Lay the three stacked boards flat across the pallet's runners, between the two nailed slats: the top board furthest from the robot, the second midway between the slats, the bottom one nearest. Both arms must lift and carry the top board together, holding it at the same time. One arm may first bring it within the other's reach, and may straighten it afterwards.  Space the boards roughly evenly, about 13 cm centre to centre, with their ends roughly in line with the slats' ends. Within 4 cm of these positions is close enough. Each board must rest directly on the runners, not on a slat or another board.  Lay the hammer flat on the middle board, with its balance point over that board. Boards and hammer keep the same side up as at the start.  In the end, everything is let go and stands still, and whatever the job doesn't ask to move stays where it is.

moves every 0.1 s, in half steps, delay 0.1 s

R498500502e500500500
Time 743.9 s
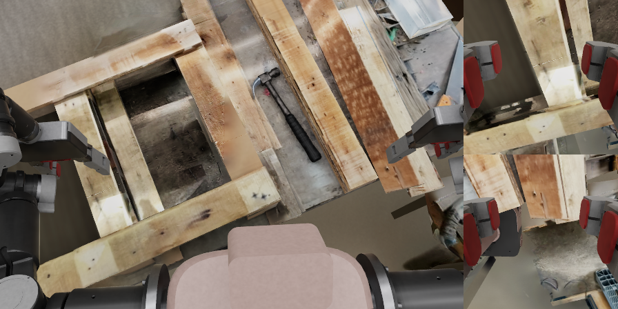C572 R617754331500600501600500506105e640700308 L407752322501600500600499504104e385699297

R488502507502508502500e496502502
R477504511502516506500e494504502
R467506514500520508500e490506502
R459508520500526510500e488506503
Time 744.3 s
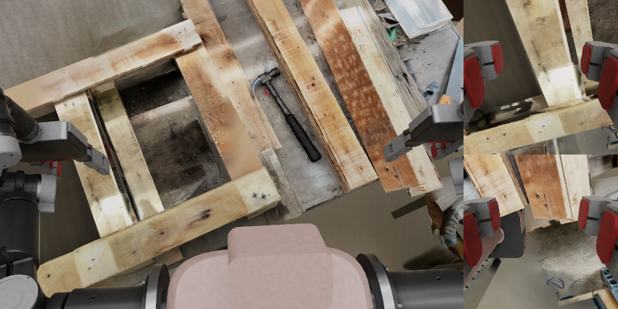C572 R614754332498600500600502499105e640701308 L407752322501600500600499504105e385699297

R451510526499534512500e486508503
R446512532499540514500e484510503
R440514537499544514500e482510503
R436514541497548514500e480510503
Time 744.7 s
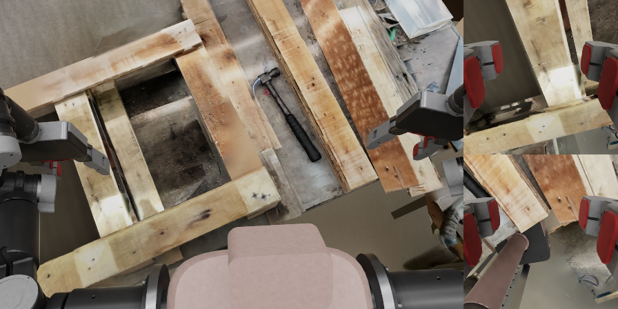C572 R604757338489599501595511472106e637703309 L407752322501600500600499504105e385699297

R434514547497552516500e478512505
R433516553497556518500e476514503
R435518559495558518500e474514503
R437520565495560516500e474512503
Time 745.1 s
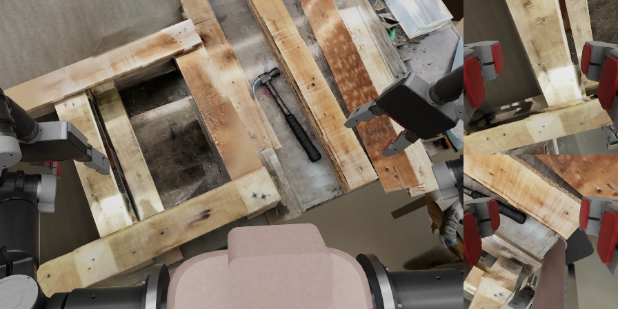C572 R590761348478597506574520436106e633705309 L407752322501600500600499504105e385699297

R439520569495562516500e472512503
R445520571495562516500e472514501
R448522576495564518500e470514501
R452524578495564518500e470516501
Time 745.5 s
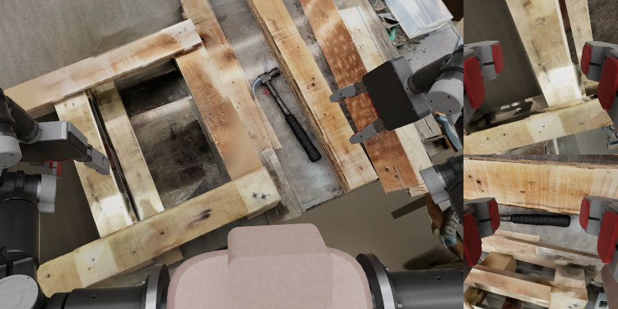C572 R577765363471595514533524409106e628708310 L407752322501600500600499504105e385699297

R458524578495562516500e468512501
R462524578495562516500e468512501
R466524579497560518500e470514499
R472522577499556516500e470514497
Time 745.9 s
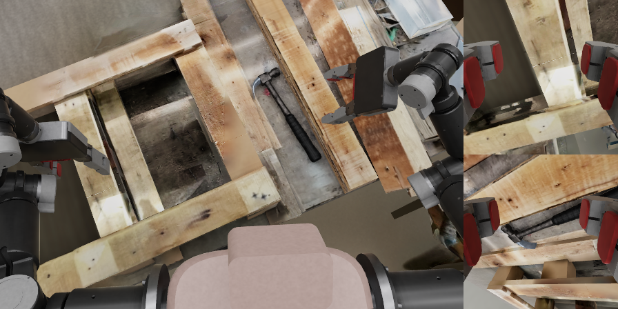C572 R569771380468591526484521404106e622711309 L407752322501600500600499504105e385699297

R475522573499556516500e470512497
R475518571501552516500e470512497
R479518567501548516500e472510497
R481516561501544516500e472510495
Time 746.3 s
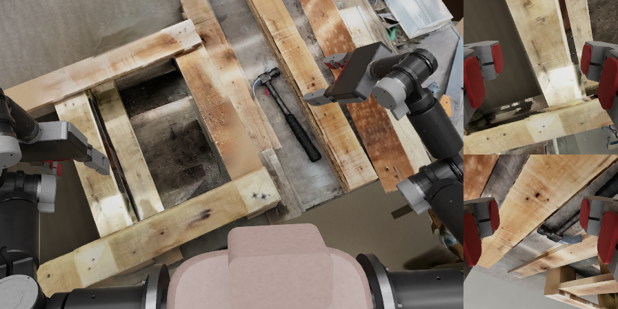C572 R564776396471588538444516419106e616714308 L407752322501600500600499504105e385699297

R481512557503540516500e474510495
R480510551503538516500e476510493
R482508547503534516500e476510493
R480504543505528514500e478508493
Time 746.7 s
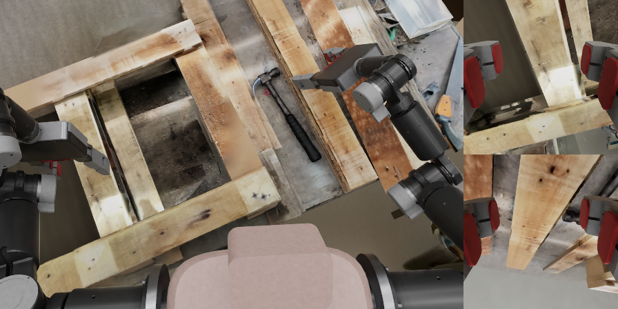C572 R561779408473583548420509440106e611716307 L407752322501600500600499504105e385699297

R480502535505526512500e480508493
R483502531503522512500e482506495
R483500527503518512500e484504495
R485498521504514510500e486506495
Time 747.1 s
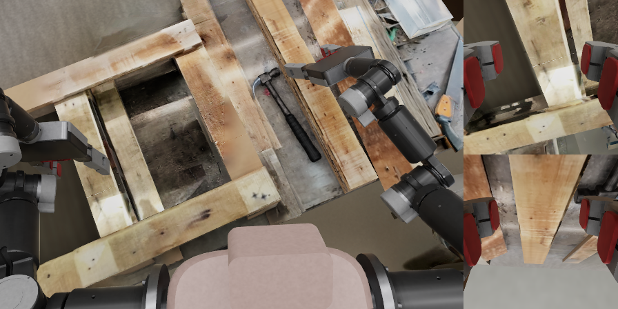C572 R557780415475580555410502456106e607718306 L407752322501600500600499504105e385699297

R487498515504510506500e488504495
R489498512504508504500e492502498
R492496508e494500500
R496496504e496498500
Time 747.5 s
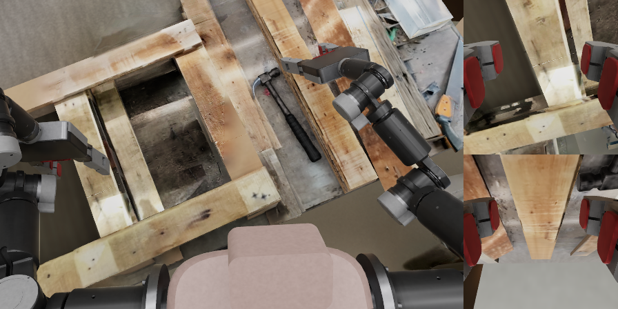C572 R555781418476577559407498463106e606719306 L407752322501600500600499504105e385699297

R498494502
R498494502
R498496502
R498496502
R498496502
hold
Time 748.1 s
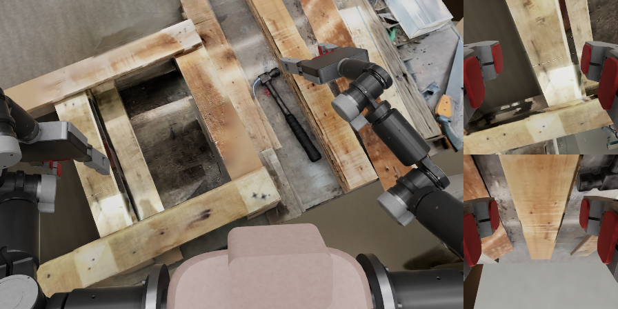C572 R555781418476577559407499463106e605719306 L407752322501600500600499504105e385699297

hold
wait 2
R500512500
R498524498
R496530496
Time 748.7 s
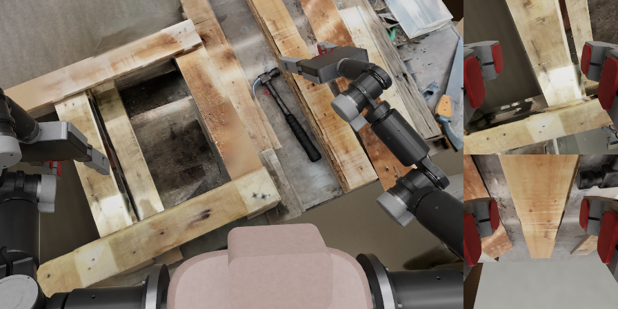C572 R555781419475577559407499463106e605719305 L407752322501600500600499504105e385699297

R498522498
R500522500
R500522500
R500518498
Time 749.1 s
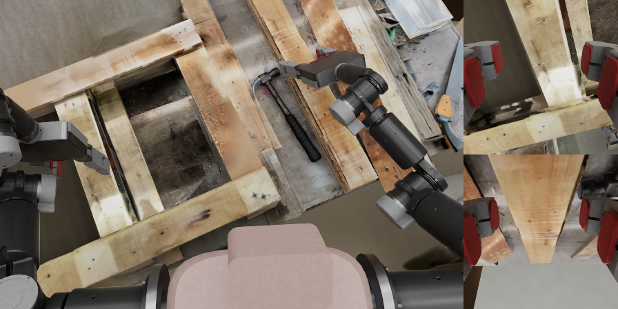C572 R555786419476577559407499463106e605721304 L407752322501600500600499504105e385699297

R500512500
R500508500
R500504500500500500460
R500502500500500500460
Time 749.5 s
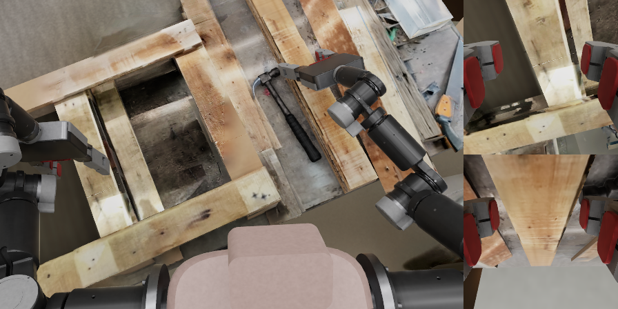C572 R555789418476577559407499464097e605722304 L407752322501600500600499504105e385699297

R500500500500500500460
R500500500500500500460
R500500500500500500460
R500500500500500500460
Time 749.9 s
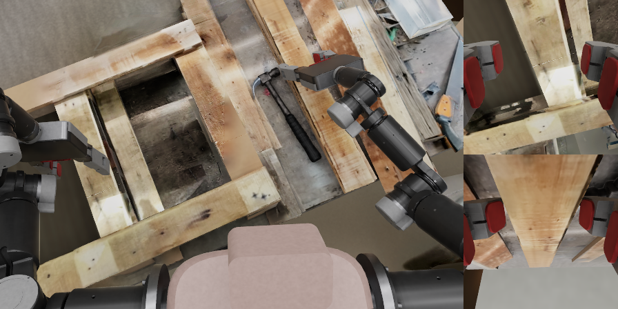C572 R555790418476577559407498464082e605722304 L407752322501600500600499504105e385699297

R500488500
R500476500
R500470500
R500470502
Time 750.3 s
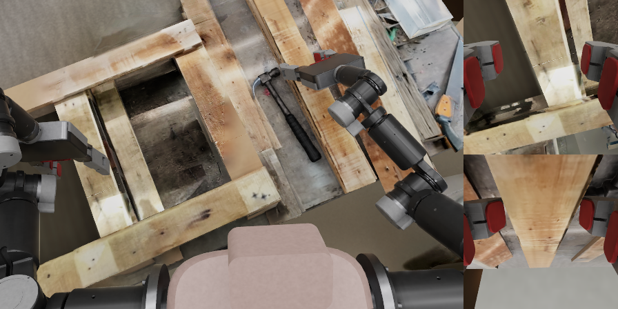C572 R555787418476578558407498464082e605721304 L407752322501600500600499504105e385699297

R500470502
R500470500
R498474502
R498486502
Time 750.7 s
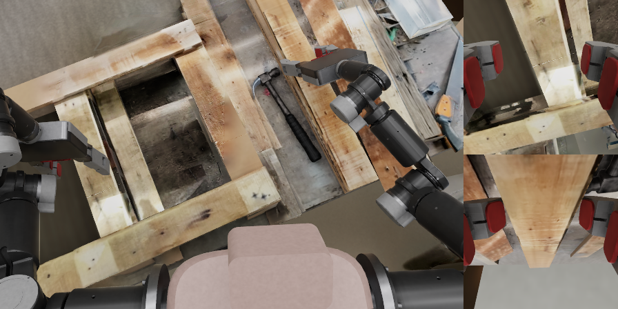C572 R555781418476578558407498464082e605719305 L407752322501600500600499504105e385699297

R500496500
hold
hold
hold
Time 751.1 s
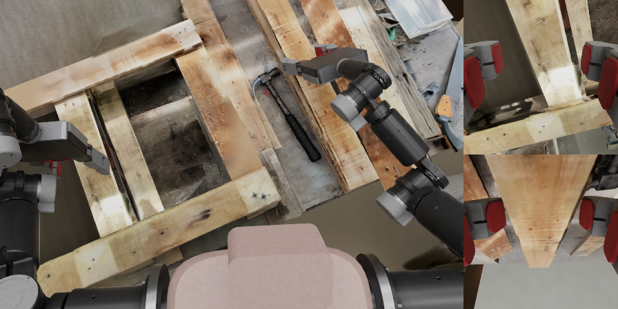C572 R555780418476577558407498464082e605718306 L407752322501600500600499504105e385699297

hold
R482484491498494502490e498492504
R434446459496478504490e489478512
R380396416496456506490e481464515
R350364375498438504490e477452519
R355354353504428502490e477448519
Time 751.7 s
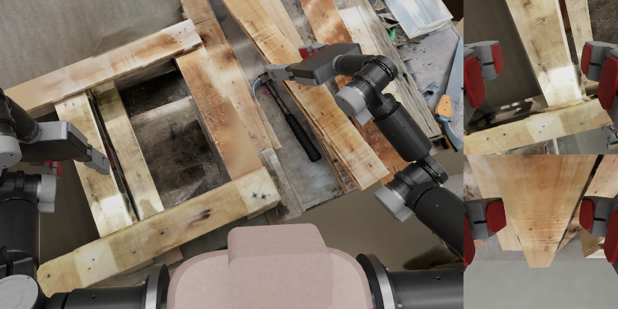C572 R538766404462579548418495443082e603714308 L407752322501600500600499504105e385699297

R390376359508432500490e479456513
R436418405506456500490e486470507
R476466465504484500490e494486504
R496492496
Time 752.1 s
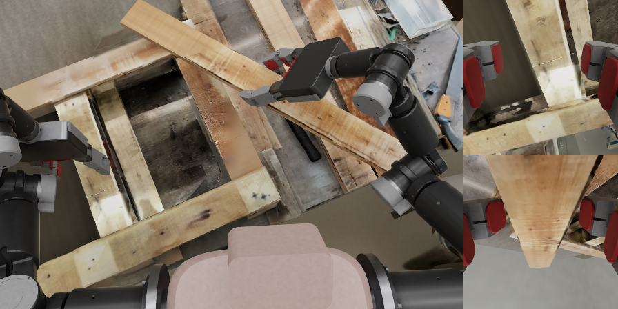C572 R518745380445577532447497415082e599706310 L407752322501600500600499504105e385699297

hold
hold
hold
R485506487500494500490e498496502
R442518457500476498490e492488504
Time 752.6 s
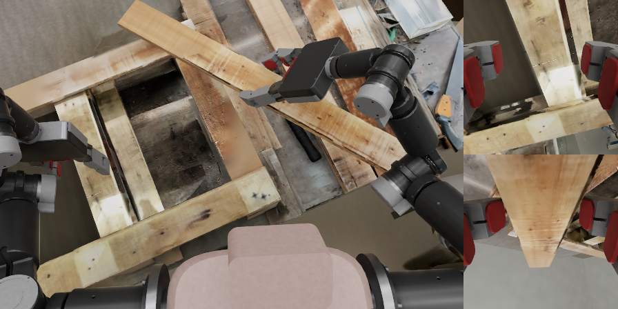C572 R517744380445577532448498415082e599705311 L407752322501600500600499504105e385699297

R402536419500454494490e484476505
R381548388500442496490e478468505
R384552376498442498490e478468505
R401554381498448500490e476466503
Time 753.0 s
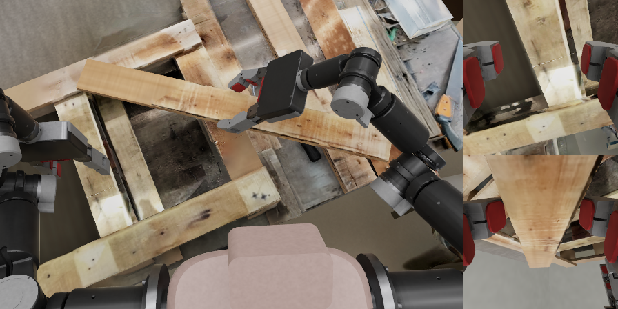C572 R496752361439578512480499402082e596701311 L407752322501600500600499504105e385699297

R424546402498460502490e478470501
R447536431498472504490e482476501
R474522465498486502490e488484499
R491506488e494494500
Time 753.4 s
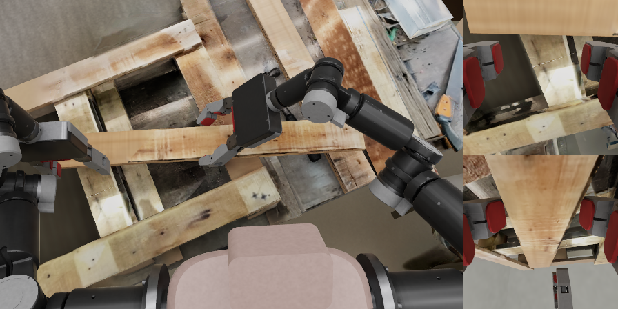C572 R482761343437577494507498400082e592696312 L407752322501600500600499504105e385699297

hold
hold
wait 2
R500512500
R500524500
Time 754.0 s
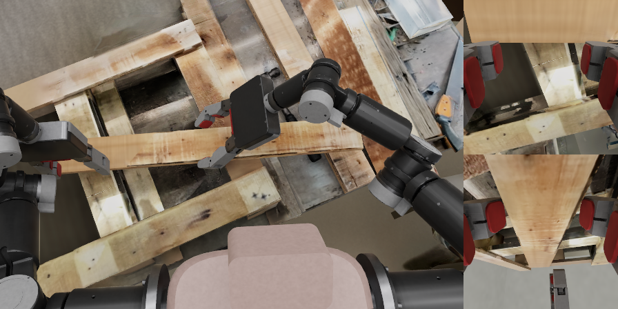C572 R481762343437577493508497400082e591695312 L407752322501600500600499504105e385699297

R500530500
R500530500
R500528500
R500520498
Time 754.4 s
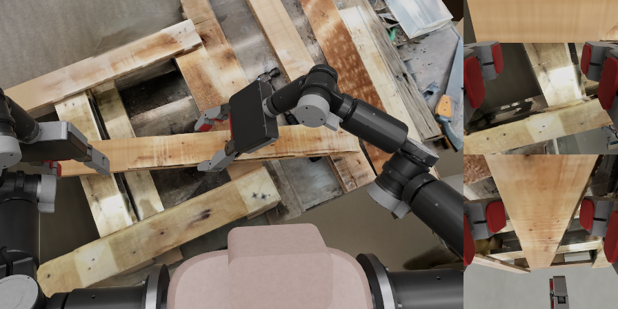C572 R481768342437577493508497400082e591698311 L407752322501600500600499504105e385699297

R502514498
R500512500
R500508500500500500533
R500502500500500500533
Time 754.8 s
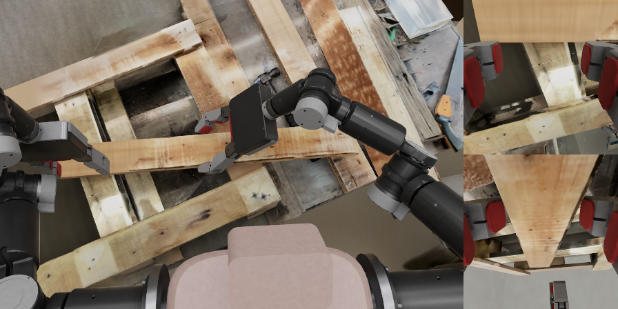C572 R481771342437577493508497400082e591700311 L407752322501600500600499504105e385699297

R500500500500500500533
hold
hold
hold
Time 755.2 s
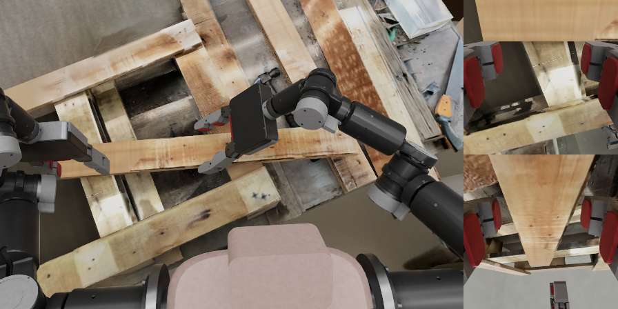C572 R481771342437577493508497400106e591700311 L407752322501600500600499504105e385699297

hold
R500488500
R500476500
R500472500
R500472500
R500470500
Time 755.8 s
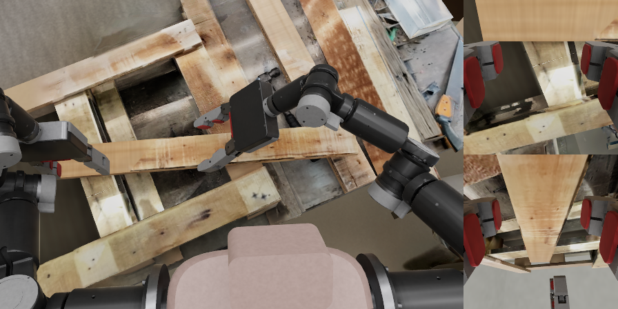C572 R481766343437577493508498400106e591698311 L407752322501600500600499504105e385699297

R500470500
R500476500
R500488502
hold
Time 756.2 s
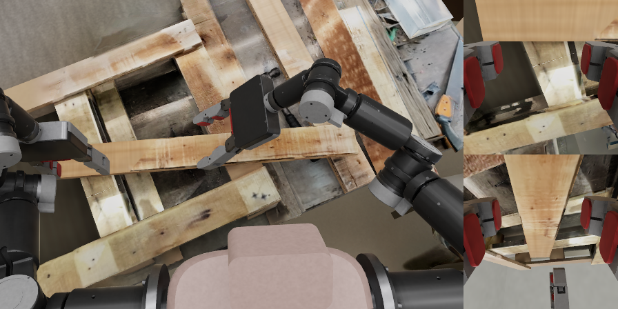C572 R481761343437577493508498400106e591695312 L407752322501600500600499504105e385699297

hold
hold
hold
R512502503e506504502
R544504510496498500500e526514505
